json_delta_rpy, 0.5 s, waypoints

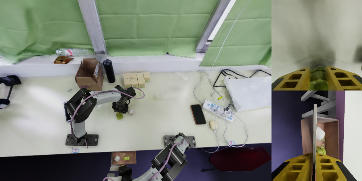R -157 51 21, 53 38 -76, 81 4 59, 4. L 191 76 22, -10 6 -99, -18 -98 -4, 22. Camera -139 -20 967, 47 -1 -88, 1 -100 1

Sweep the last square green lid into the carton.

{"right": {"position": {"x": 0.0, "y": 0.2, "z": -0.1}, "rotation": {"roll": 0.1, "pitch": 0.0, "yaw": -0.1}, "grip": 0.00}, "left": {"position": {"x": -105.7, "y": -0.4, "z": 5.5}, "rotation": {"roll": -1.8, "pitch": -1.4, "yaw": 9.5}, "grip": 0.24}}
